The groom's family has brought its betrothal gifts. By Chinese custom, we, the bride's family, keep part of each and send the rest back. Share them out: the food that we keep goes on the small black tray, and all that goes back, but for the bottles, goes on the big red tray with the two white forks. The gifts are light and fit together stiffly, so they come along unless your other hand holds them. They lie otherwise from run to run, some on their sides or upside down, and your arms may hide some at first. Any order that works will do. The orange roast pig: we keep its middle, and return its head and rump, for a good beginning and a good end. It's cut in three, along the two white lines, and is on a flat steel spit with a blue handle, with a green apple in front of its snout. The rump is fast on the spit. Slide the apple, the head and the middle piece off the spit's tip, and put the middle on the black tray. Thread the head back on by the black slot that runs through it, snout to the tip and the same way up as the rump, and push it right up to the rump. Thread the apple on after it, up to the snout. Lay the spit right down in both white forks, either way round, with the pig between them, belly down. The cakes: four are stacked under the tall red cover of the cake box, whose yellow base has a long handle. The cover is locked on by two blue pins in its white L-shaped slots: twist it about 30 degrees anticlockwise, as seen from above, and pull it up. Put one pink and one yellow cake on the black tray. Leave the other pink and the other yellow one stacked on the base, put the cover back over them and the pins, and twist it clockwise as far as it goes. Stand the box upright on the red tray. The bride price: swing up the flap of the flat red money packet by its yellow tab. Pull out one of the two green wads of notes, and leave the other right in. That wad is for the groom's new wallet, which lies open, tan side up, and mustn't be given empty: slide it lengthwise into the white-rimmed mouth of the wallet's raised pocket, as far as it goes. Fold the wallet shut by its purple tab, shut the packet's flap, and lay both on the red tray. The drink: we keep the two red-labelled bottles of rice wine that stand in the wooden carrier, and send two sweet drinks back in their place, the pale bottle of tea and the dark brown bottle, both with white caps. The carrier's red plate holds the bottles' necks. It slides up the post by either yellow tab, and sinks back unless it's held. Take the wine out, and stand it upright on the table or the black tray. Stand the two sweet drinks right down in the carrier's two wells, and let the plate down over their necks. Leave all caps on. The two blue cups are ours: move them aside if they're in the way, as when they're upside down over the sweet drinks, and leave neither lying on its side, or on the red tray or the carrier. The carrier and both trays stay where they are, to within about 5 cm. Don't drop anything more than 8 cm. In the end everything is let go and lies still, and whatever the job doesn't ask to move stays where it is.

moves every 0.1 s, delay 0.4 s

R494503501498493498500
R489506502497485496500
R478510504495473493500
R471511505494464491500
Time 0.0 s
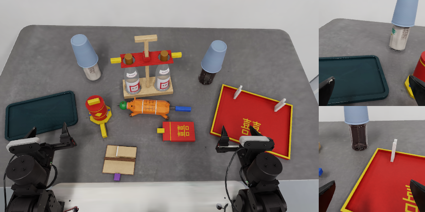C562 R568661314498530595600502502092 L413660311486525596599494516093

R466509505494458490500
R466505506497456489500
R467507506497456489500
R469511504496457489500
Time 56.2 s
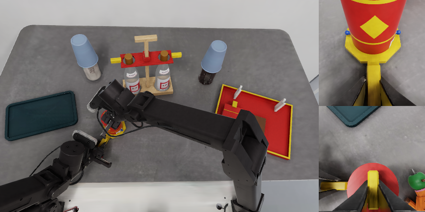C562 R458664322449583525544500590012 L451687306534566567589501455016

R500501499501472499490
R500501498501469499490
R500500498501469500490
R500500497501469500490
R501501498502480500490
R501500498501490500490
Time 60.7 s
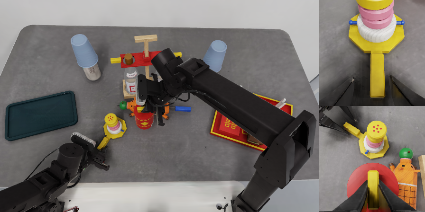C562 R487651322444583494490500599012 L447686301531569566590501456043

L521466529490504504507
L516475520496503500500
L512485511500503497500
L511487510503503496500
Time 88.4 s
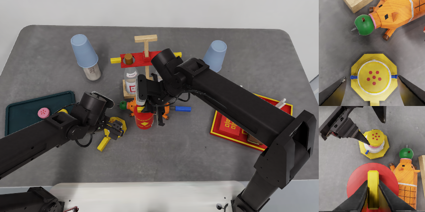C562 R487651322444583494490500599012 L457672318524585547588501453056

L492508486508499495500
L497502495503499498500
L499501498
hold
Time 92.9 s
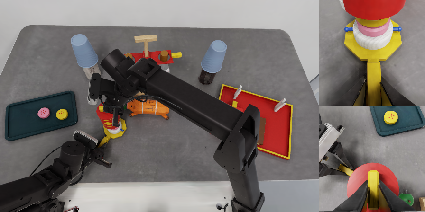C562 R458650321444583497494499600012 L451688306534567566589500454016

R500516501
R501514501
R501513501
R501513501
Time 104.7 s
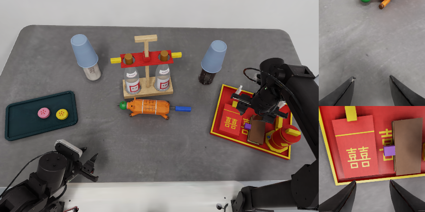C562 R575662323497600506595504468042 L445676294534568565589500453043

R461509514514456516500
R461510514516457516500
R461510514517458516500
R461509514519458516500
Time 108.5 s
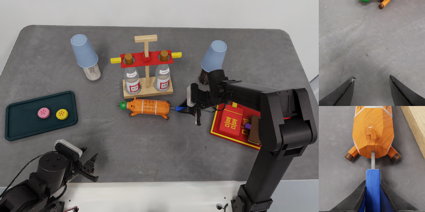C562 R522685340429570503505501600016 L445676294534568565589500453043

R507502489 L509489513500515500500
R512502480 L523486527502531499500
R514502475 L533487537503541499500
R514502473 L537489545505547498509
R514502472 L538490546506549497509
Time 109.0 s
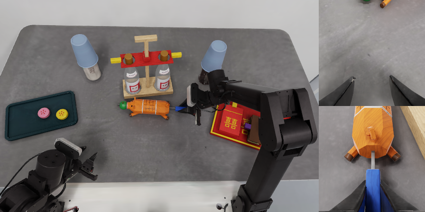C562 R523685339429570504505500600016 L445674296537569562586500449043

R512502476 L535497543505548497509
R510502480 L534503539504547498505
R506501487 L528510529502539498500
R503501492 L523513520500533498500
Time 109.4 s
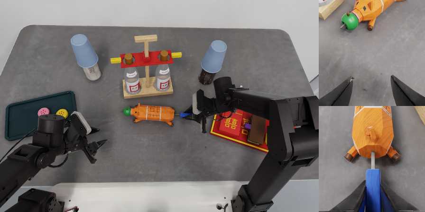C562 R528685331429570504506500600016 L456672312563570535551498414051

R501501495 L515513508498520498500
R501501495 L509513500498510498500
R501501496 L505508495497503498500
R501501497 L503503496497501498500
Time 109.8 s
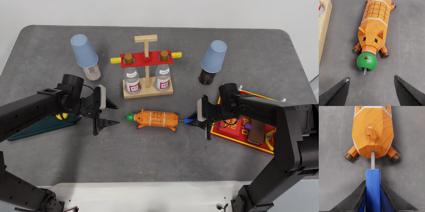C562 R530685327429570504506500600016 L466674329573568504504502400055

R501501497 L502501496497501498500
R500501498 L502501495497501498500
R500501498 L502502495497501498500
L502502494497501498500
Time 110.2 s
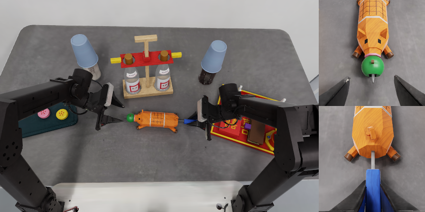C562 R530685326429570504505500600016 L468676330573569499496502400055

L501501495
L501501497
L500501498
hold
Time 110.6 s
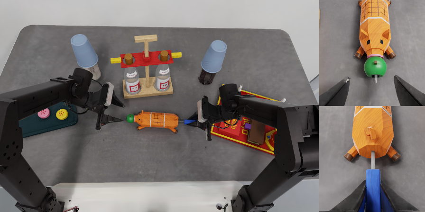C562 R530685326429570504505500600016 L468676330573568498496502400055

hold
hold
hold
L508507500
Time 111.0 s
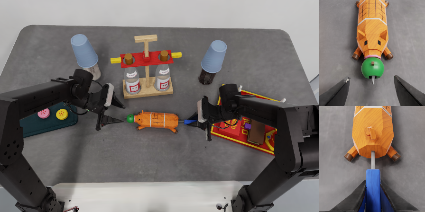C562 R530685326429570504505500600016 L468677329574567497495500400055

L515514500
L521518501
L520518503
L514513504
L507509504
L502505504501499501460
L500504503501499501460
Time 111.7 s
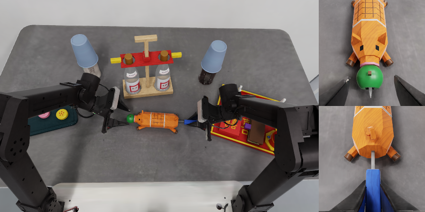C562 R530685326429570504505500600016 L475682328575566495494499400055

L499502502501499501460
L500502501501499501465
L499502502501499502465
L499502502500499502465
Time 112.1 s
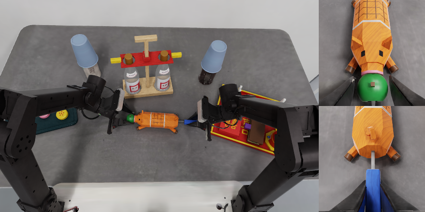C562 R530685326429570503505500600016 L477684329575566496494500400035

L494502502
L488502502
L475502503
L463502504
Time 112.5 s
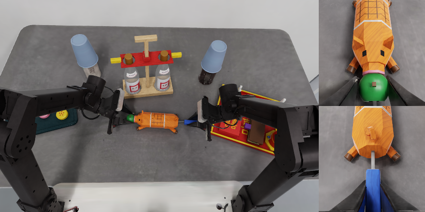C562 R530685326429570503505500600016 L477684329575566496495500400035

L459502504
L461502504
L461499501
L455499499
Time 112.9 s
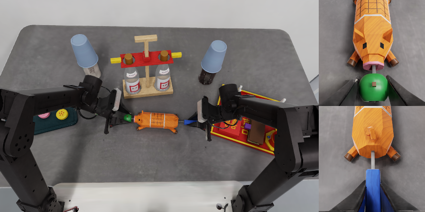C562 R530685325429570503505501600016 L470684329575566496495499400035

L451497497500502500490
L451497496
L464497496
L475498495
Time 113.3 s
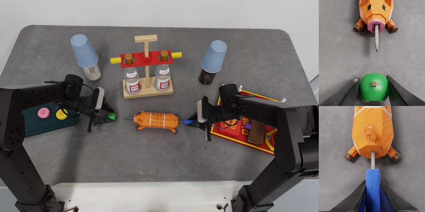C562 R530685325429570503505500600016 L454685331573568498497500400035

L490502496
L496508498
L500509498
L501507499
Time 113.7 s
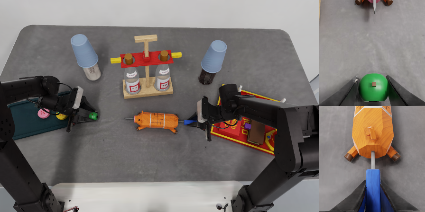C562 R530685325429570503505500600016 L439684330573568497496500400035

L500503499
hold
L500502499
hold
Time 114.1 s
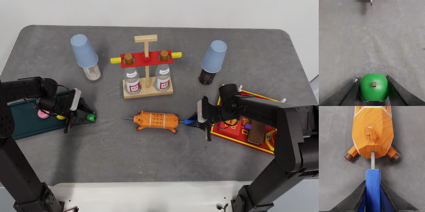C562 R530685325429570503505500600016 L438687330573568497495500400035

hold
L499502499
L499502499
hold
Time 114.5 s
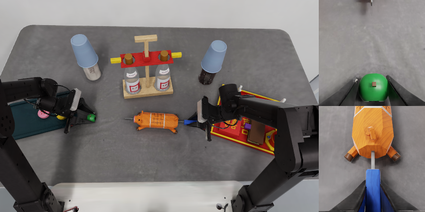C562 R530685325429570503505500600016 L438687330574567497496500400035

L499502499
hold
hold
L500501499500501501523
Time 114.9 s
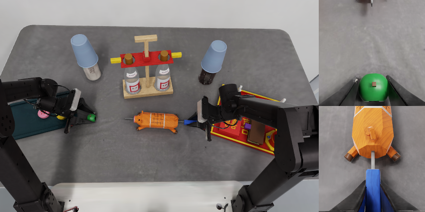C562 R530685325429570503505500600016 L438687330574567497496501400035

L499501499500501501523
L500500499500500500519
L501495502
L489485502
L477474503
L491466501500500504500
L513463498500500509500
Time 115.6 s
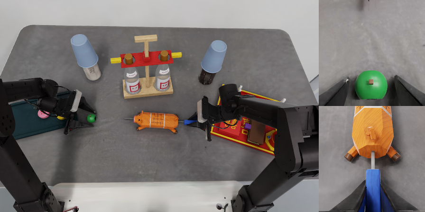C562 R530685325429570503505500600016 L438689329573568496494500400056

L542465498501500515506
L556471498500498518506
L566481498500497520510
L566488499500495521507
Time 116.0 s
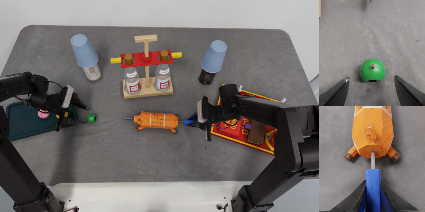C562 R530685325429570503505500600016 L435679330568573496493501400056

L566495501501495516510
L566498502502495511507
L559504501500495505506
L554505501500496500500
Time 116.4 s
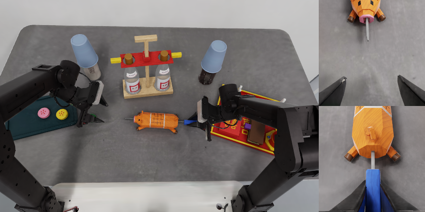C562 R530685325429570503505500600016 L458673328546589495491499400067

L539503503500497498500
L528500503501498498500
L514497503501498498500
L507496503
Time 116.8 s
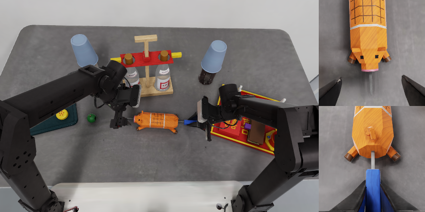C562 R530685325429570503505500600016 L480675327536593496493499400075

L504496503
L504496503
L504495503
L504495502
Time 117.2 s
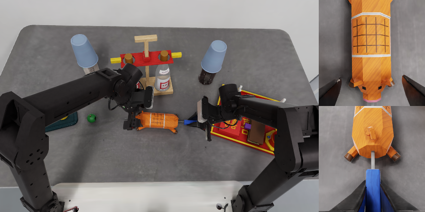C562 R530685325429570503505500600016 L486676327535594497494499400075

L503496502
L502497501
L502497500
L501498499
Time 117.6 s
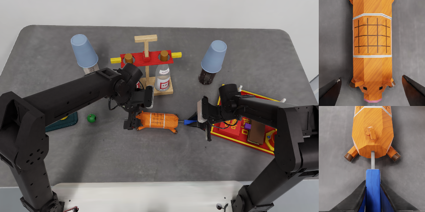C562 R530685325429570503505500600016 L486676328536593498495499400075

hold
hold
hold
hold
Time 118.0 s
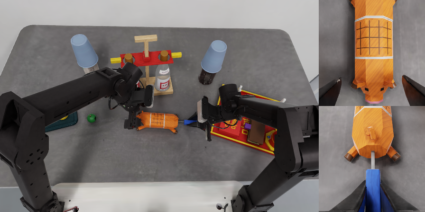C562 R530685325429570503505500600016 L487676328537593498495499400075

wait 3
L504510500
L507519500
L510526499
L510527498
L507520500
L504513500
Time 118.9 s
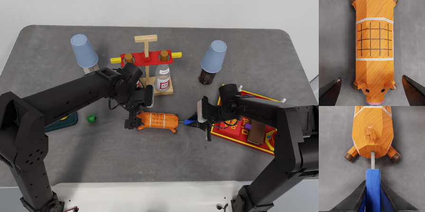C562 R530685325429570503505500600016 L488677328538593498495500400075

L501507501501500501460
L500505500500500501460
L499505499500500501460
L499504501500500501460
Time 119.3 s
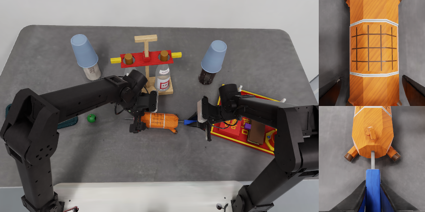C562 R530685325429570503505500600016 L491684328538592498495500400075

L499504501500500501460
L499504501500500502460
L494504501
L488504502
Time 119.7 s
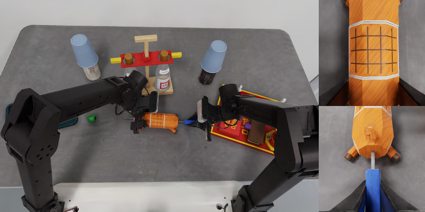C562 R530685326429570503505500600016 L491684328538592498495500400054

L474504503
L461505503
L448506505501499505490
R504501501 L438506507501498508490
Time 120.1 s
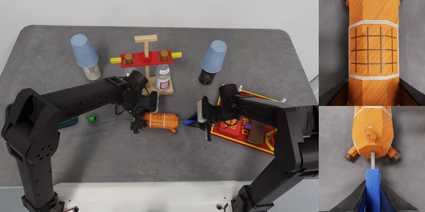C562 R530685326429570503505500600016 L491684328539592498495500400054

R508502503501501497490 L431507509502498511490
R504501501 L438506507502499509490
R503500500 L446506505502499509490
L448506505502499508490
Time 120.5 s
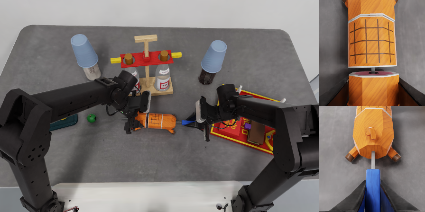C562 R529685325428570503505501600016 L481684328545589496494498400054

L455504491501499508490
L460503475501500507490
L467500453500501506490
L472498439498501505490
